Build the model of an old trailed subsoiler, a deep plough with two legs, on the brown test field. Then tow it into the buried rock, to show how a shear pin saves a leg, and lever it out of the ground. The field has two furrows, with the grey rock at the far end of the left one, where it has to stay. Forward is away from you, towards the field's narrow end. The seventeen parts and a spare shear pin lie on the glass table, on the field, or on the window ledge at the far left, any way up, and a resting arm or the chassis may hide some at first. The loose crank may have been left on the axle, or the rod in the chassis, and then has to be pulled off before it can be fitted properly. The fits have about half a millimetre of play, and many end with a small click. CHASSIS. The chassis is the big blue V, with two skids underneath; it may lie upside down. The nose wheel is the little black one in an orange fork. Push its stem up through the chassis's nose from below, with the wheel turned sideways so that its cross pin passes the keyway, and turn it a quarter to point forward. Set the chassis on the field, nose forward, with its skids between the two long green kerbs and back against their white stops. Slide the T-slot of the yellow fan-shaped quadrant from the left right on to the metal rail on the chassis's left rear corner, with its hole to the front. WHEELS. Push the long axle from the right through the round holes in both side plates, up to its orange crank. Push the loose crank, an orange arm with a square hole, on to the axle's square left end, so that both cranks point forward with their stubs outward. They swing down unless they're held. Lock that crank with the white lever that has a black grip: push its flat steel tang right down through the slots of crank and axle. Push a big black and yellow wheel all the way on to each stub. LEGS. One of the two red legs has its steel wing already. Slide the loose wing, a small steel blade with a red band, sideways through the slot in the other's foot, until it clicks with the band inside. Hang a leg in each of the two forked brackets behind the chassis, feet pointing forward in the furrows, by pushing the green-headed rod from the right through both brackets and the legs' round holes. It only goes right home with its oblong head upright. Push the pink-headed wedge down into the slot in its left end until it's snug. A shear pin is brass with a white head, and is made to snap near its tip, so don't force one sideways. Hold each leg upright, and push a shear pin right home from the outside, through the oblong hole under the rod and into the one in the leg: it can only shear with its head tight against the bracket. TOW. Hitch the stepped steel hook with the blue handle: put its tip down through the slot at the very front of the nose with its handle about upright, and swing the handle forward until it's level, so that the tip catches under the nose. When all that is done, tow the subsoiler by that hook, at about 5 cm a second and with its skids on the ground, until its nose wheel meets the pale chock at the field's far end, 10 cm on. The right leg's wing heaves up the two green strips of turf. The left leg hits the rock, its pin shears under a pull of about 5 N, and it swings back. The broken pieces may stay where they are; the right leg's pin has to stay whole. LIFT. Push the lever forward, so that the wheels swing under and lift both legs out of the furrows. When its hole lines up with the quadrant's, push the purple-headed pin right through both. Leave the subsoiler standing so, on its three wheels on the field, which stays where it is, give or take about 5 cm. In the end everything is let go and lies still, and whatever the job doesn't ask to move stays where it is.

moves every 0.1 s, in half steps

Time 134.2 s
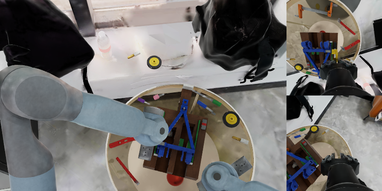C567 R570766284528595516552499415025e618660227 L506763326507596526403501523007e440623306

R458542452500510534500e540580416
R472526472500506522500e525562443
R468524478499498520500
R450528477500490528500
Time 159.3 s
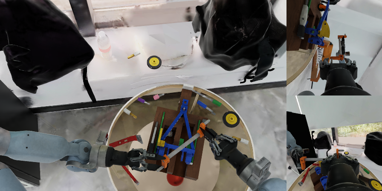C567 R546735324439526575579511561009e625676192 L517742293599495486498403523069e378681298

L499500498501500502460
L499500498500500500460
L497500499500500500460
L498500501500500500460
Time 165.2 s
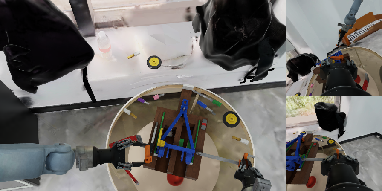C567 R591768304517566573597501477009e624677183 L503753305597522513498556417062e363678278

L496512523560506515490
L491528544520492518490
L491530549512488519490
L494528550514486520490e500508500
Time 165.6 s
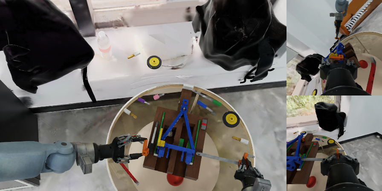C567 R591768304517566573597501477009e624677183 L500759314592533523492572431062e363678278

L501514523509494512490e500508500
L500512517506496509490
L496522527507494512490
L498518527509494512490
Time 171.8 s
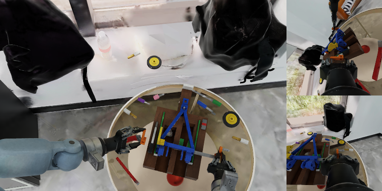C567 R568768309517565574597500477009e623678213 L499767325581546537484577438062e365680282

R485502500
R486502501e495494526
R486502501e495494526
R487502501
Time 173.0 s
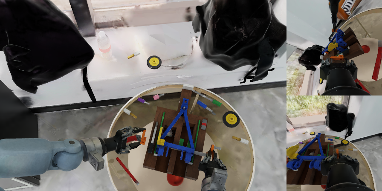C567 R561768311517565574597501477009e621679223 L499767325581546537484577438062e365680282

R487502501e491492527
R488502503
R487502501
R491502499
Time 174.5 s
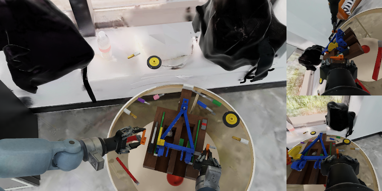C567 R556768312518566573597501476009e618679230 L499767325581546537484577438062e365680282

R490500502
R490500502e492490518
R492500501e492488518
R493500503
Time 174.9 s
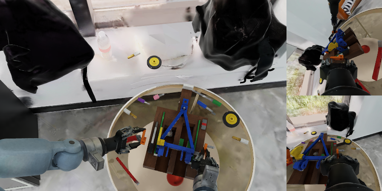C567 R555768312518566573597501476009e617678233 L499767325581546537484577438062e365680282

R491500504
R488500503
R488500503
R488500503
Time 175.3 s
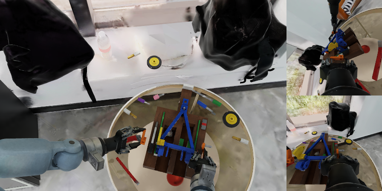C567 R552768313518566573597501476009e616678236 L499767325581546537484577438062e365680282

R488500503
R488500503e489488521
R488500503e489486521
R493500503
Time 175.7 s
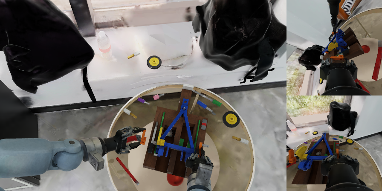C567 R550768313517566573597501476009e614677240 L499767325581546537484577438062e365680282

R496500501
R498500501
R498500501
R496500501e492484514
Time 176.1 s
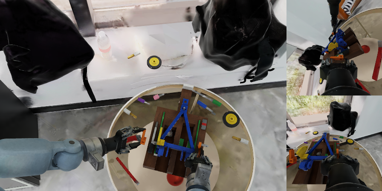C567 R549768313518566573597501476009e613677241 L499767325581546537484577438062e365680282

R496500501e489482517
R494500502
R496500501
R496500500
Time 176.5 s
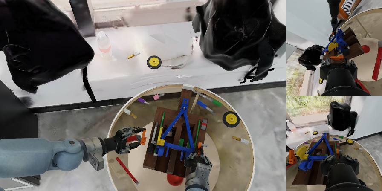C567 R549768314518566572597501475009e612675243 L499767325581546537484577438062e365680282

R496500500
R496500500
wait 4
L505500502501502497490
L511502502
L511508502499502498490
L511506502
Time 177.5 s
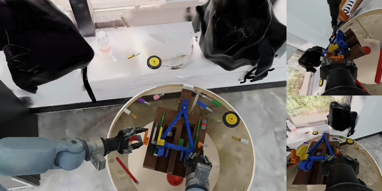C567 R549768314518566572597501475009e612675243 L501767325582544535485577438062e367681284

L511506502499500498490
L511502500
L508504499
L504502500
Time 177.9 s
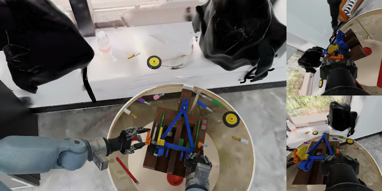C567 R549768314518566572597501475009e612675243 L504768325583544535485577438062e368681286

hold
hold
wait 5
L504502500
L510502498501498502490
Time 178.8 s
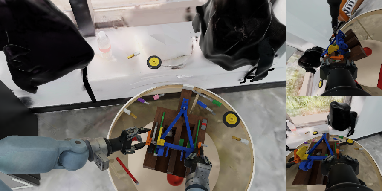C567 R549768314518566572597501475009e612675243 L504768325582544536485577438062e369682287

L512502497
L512498493
L509498494
L509498494
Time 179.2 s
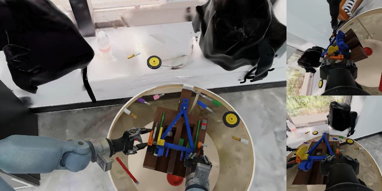C567 R549768314518566572597501475009e612675243 L506768325582544536485577439062e370682289

L511498496
L511500496
L513500495
L517500493
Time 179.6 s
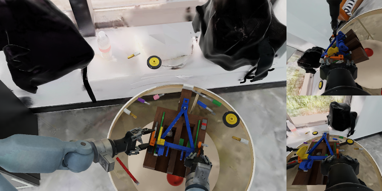C567 R549768314518566573597501475009e612675243 L508768324582544536486578439062e371683291

L512500493
L509500494
L507500495
L507500495
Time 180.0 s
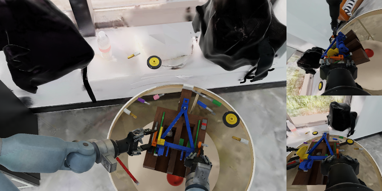C567 R549768314518566573597501475009e612675243 L510768324582544536485578439062e373684292

L507500495
L505500496
L505500496
L503500497
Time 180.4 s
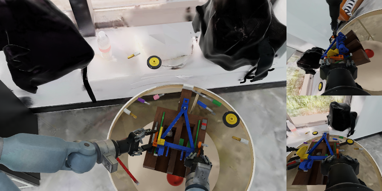C567 R549768314518566573597501475009e612675243 L511768324582544536485578439062e373684293

L503500497
L503500497
L503500497
L500500500
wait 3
L500500500500500500514
L500500500500500500508
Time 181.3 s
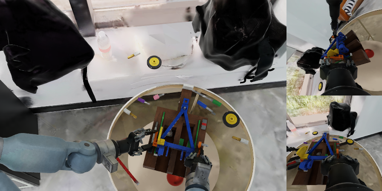C567 R549768314518566573597501475009e612675243 L511768324582544536486578439066e373684293

L500500500500500500506
hold
hold
hold
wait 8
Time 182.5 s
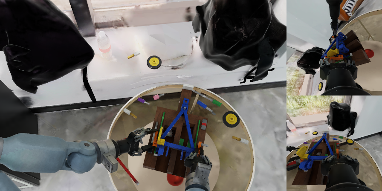C567 R549768314518566573597501475009e612675243 L511768324582544536486578439070e372683292

L473478485497498503460
L443454471494496507460
L459466471488490513466
R505500502 L494482472481486518466
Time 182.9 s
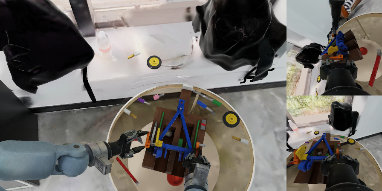C567 R548768313517566573597501476010e612675244 L502765320575555538483571431062e366680283

R510500503 L509488473479486519466
R506500500 L509492479482486520490
R506502500 L507494480482486520490
R506502500 L508494482484484519490
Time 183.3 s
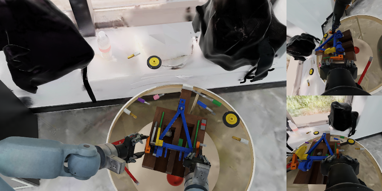C567 R548768314517566573597501476009e612675244 L501766316559572537483556419062e370680289

R506500500 L507492491466462496490
R506500500 L509490496450440472490
R504502500 L499496503448430467490
R504502500 L499500503448430467490
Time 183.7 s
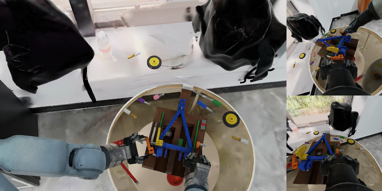C567 R548768314517566573597501476009e612675243 L502765315557574535530522407062e372683291

R506500500 L498500501446430467490
R506500500 L499498503445430468490
R504500500 L500498504446430467490
R504502500 L498498505448428467490
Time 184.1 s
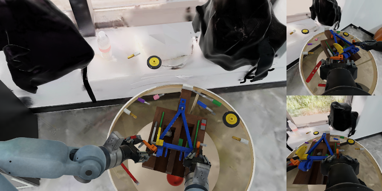C567 R548768314517566573597501476009e612675243 L502766315557575534573474437062e372685291

L497500499466452490490
L496502491484478513490
L508496486489486517490
L506496487489484517490e554526550
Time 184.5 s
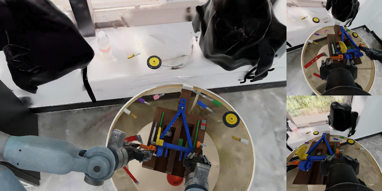C567 R548768314517566573597501476009e612675243 L500767313543584533587472459062e379688298

L505496490489484517490e558526550
L505500490488484518490
L503500492489482517490
L504498494491482516490
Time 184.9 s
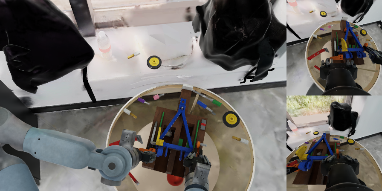C567 R548768314517566573597501476009e612675243 L499768309527592529595481473062e391692308

L506498498495490510490
L507496506e518486512
L500500504e501484504
L500500504
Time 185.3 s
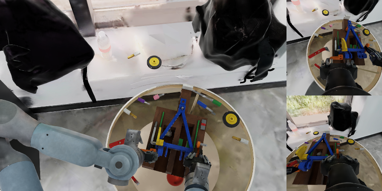C567 R548768314518566573597501476009e612675243 L500768309523593529596484476062e396691311

hold
hold
hold
hold
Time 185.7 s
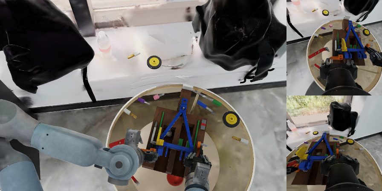C567 R549768314518566573597501475009e612675243 L500768310523593529596484476062e395691310

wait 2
L497488503503506492490
L492476507508514486490
L488486513511516483490
L493500516512518480490
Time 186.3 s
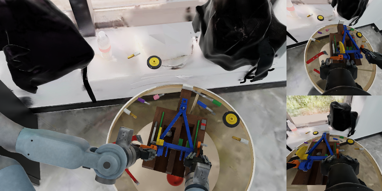C567 R549768314518566573597501476009e612675243 L501764313537587532590475465062e385688303

L488510513510518481490
L489510515512516482490
L488512518512516482490
L488514513511518483490
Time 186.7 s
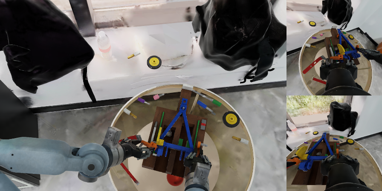C567 R549768314518566573597501476009e612675243 L501765316555577533579466449062e372686291

L485512512531540507490
L489510504550564530490
L497502499554572533490
L497500499556572534490
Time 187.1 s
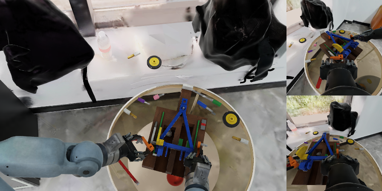C567 R549768314518566573597501476009e612675243 L500766317557575534548504412062e369684288

L496502501556570534490
L497502499554572535490
L499500498556572534490
L498500501556572534490
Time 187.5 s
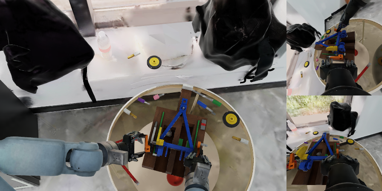C567 R549768314518566573597501476009e612675243 L500766317557574536490549413062e369682288

L496504506539546511490
L497502519521522488490
L486512525515512483490
L488512524514512482490
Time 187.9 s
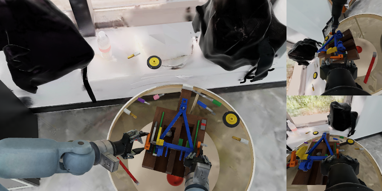C567 R549768314518566573597501476009e612675243 L501765320569562536478566428062e366680284

L487514522515512483490
L487514522514510486490
L489512515509506490490
L496510512506504493490
